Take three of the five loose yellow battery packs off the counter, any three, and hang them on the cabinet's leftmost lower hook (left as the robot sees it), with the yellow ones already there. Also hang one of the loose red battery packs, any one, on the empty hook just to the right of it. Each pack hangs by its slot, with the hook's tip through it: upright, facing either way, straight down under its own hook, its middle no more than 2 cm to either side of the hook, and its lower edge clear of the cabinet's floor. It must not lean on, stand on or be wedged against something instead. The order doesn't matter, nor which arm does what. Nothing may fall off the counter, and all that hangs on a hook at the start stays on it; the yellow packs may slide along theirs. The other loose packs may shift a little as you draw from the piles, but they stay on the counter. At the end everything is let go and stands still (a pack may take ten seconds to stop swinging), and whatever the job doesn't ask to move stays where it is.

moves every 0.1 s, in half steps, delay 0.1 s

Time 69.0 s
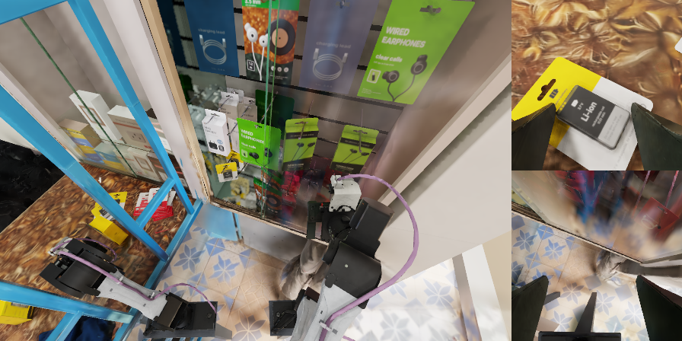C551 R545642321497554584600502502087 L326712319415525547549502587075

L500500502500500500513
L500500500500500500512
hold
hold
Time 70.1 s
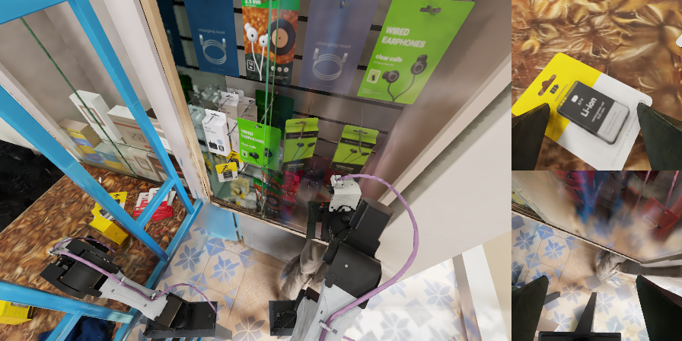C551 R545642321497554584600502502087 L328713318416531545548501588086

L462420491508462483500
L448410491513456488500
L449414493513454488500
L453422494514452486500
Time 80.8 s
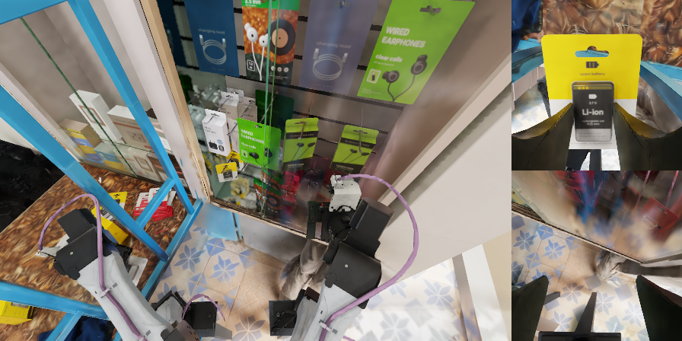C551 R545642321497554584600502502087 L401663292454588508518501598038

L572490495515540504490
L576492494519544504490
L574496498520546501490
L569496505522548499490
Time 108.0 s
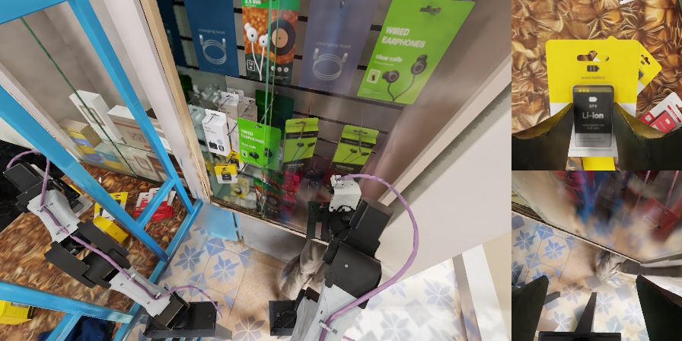C551 R545642321497554584600502502087 L330665350443567547557492582038

L546422432501490510490
L544418436502490512490
L528426454504492514490
L530434454502492514490
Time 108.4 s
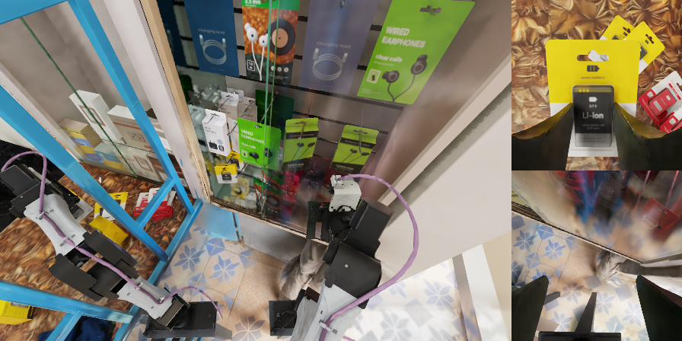C551 R545642321497554584600502502087 L339659341442569543555494584038

L539444446499492510490
L548444437497490508490
L530440454502492514490
L533442455502492514490
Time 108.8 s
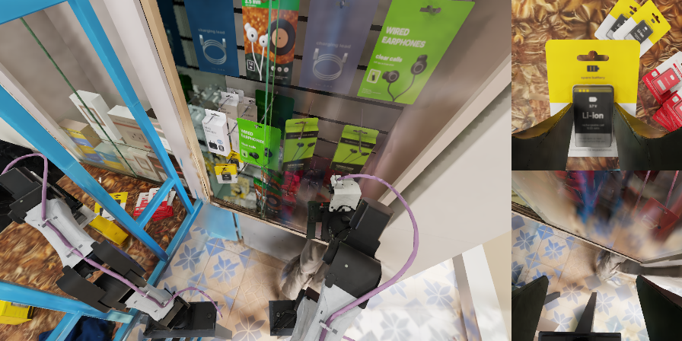C551 R545642321497554584600502502087 L348655332442572539553496585038

L542454448499494510490
L553458441499494508490
L535454457502494512490
L537454457502494512490
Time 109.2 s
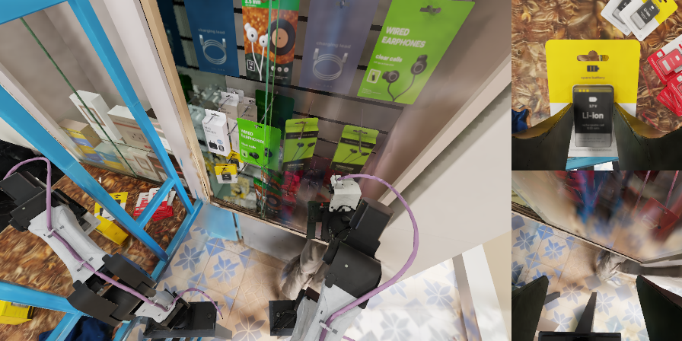C551 R545642321497554584600502502087 L356653325443574536551498586038

L544464452499494510490
L555470444497494508490
L537464459502496512490
L539466463502496512490
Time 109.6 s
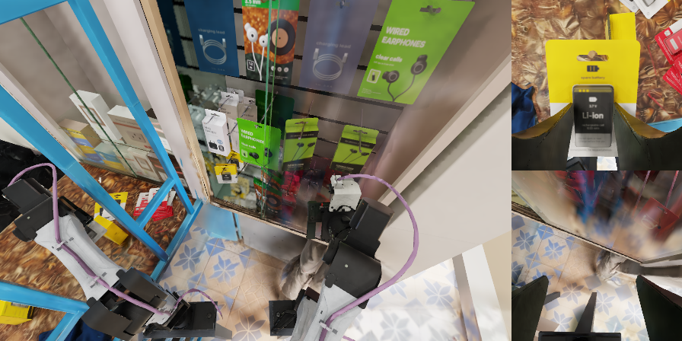C551 R545642321497554584600502502087 L365652317444576532550500587038

L549476459499498508490
L560478452497498506490
L540472467502498512490
L541474471502500512490
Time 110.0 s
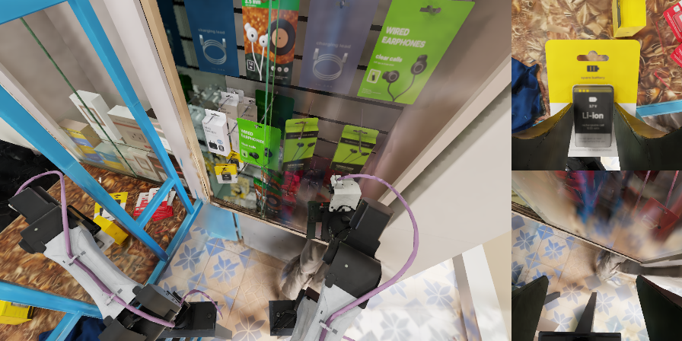C551 R545642321497554584600502502087 L375652309445578529549502587038

L550484465499500508490
L563488459499500506490
L543480472501500510490
L543484474504500512490
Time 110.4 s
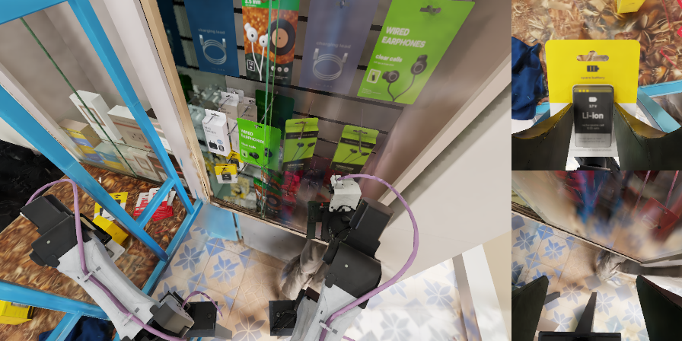C551 R545642321497554584600502502087 L385652302446580527550504586038

L551492471501502508490
L564498463
L562496468505504507490
L563500470505504505490
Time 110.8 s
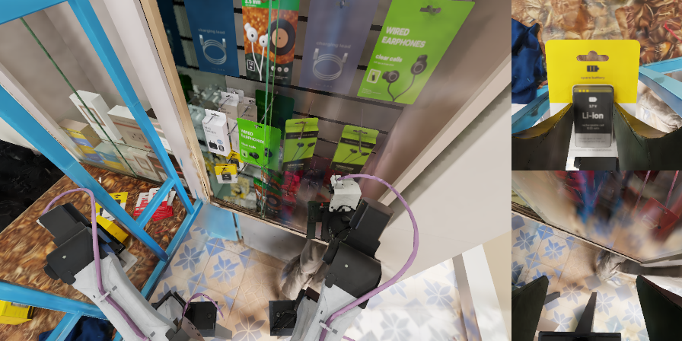C551 R545642321497554584600502502087 L396654296448581527554506584038

L546496478507504505490
L544502484507506505490
L554508483508512503490
L545504486510508503490
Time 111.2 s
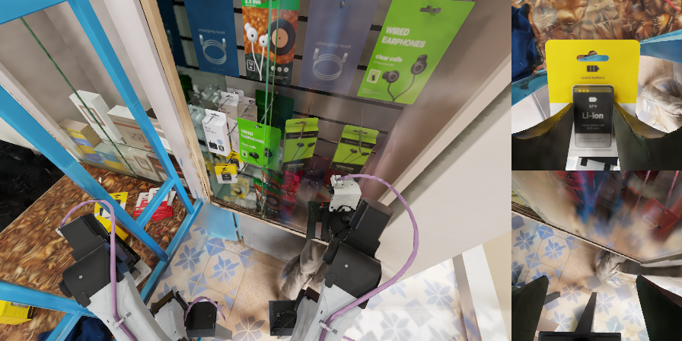C551 R545642321497554584600502502087 L407657292451582530560506580038

L540504495514510502490
L543510504514516500490
L550516514516524498490
L547514522520526495490
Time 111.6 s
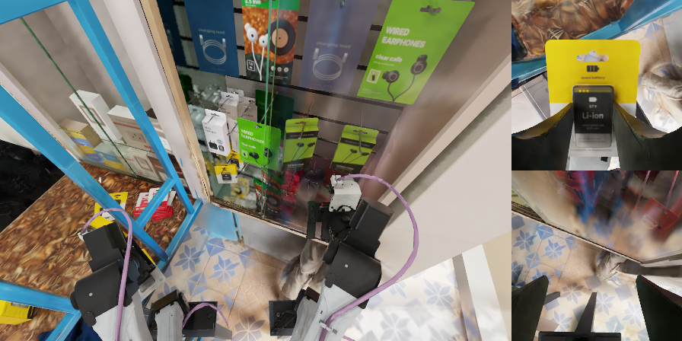C551 R545642321497554584600502502087 L416661290459583538571503571038

L545512534526526495490
L546510546529530494490
L547504565536530495490
L546500571538528495490
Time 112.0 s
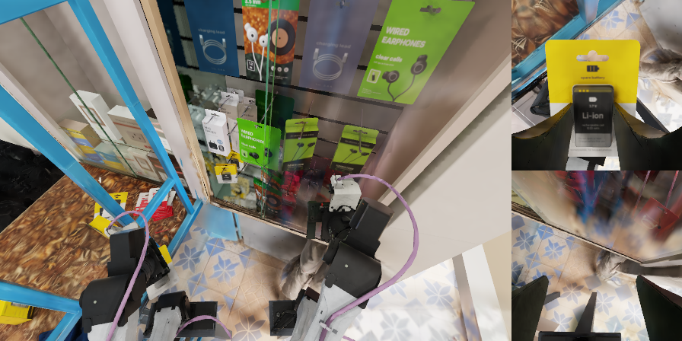C551 R545642321497554584600502502087 L425666296473581551585495552038

L527494551530514496490
L521490552528508498490
L523488568531510502490
L531490581533514502490
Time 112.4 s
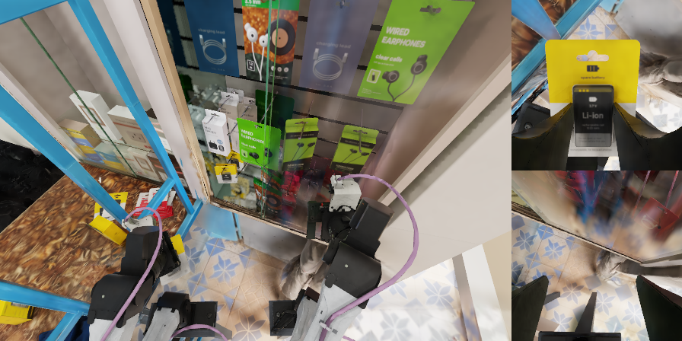C551 R545642321497554584600502502087 L432669305483575564592488538038

L529490581533510504490
L527490583531508506490
L527492583529508508490
L516490560521502507490
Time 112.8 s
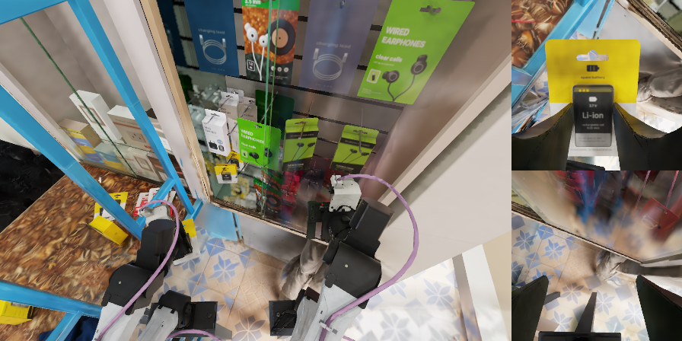C551 R545642321497554584600502502087 L438669319490563577595483527038

L518490558521502509490
L523484570530504510490
L528486579532506512490
L515490554522502511490
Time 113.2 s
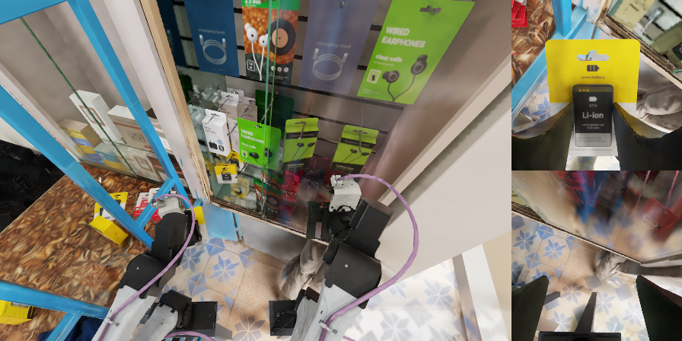C551 R545642321497554584600502502087 L443670331491553584596483521038

L517488556522502513490
L525482567530502512490
L534484576534502514490
L521490550522500513490
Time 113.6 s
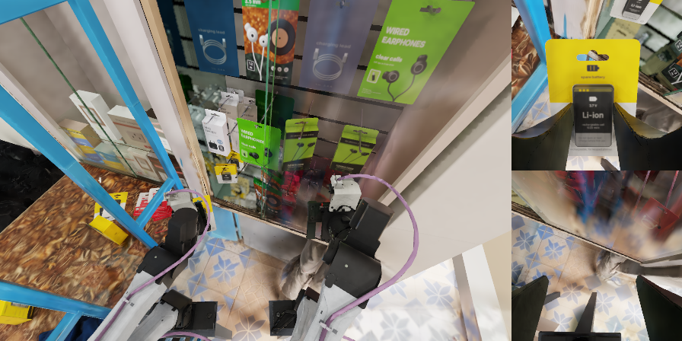C551 R545642321497554584600502502087 L448671342492542591597484516038

L519490550524498513490
L526480561532498512490
L533484568534500514490
L533500566531498518490
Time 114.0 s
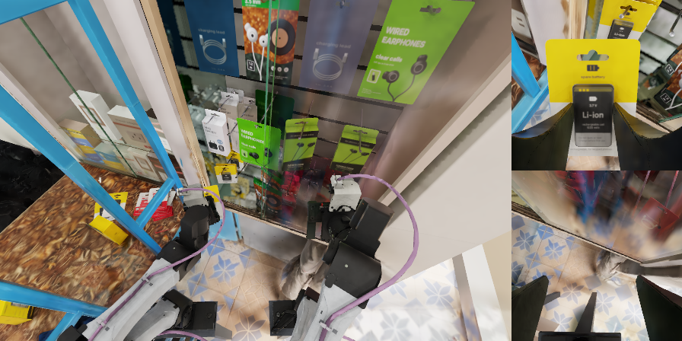C551 R545642321497554584600502502087 L454671352492528596598486512038

L531502567533496520490
L528502561529496518490
L513498537518496516490
L504500530512496513490
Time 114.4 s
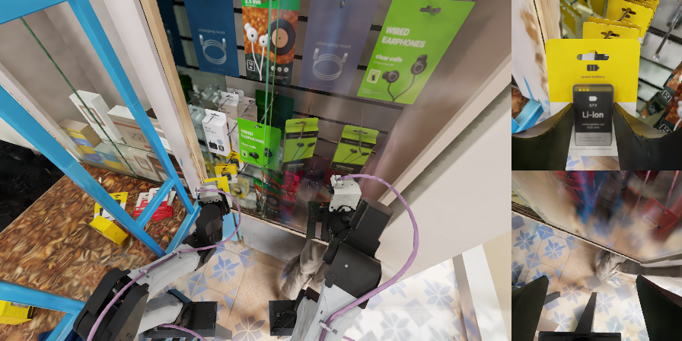C551 R545642321497554584600502502087 L460675364490512599599492511038

L502492532513498508490
L503496536513498506490
L502494532513500504490
L500486530512498502490
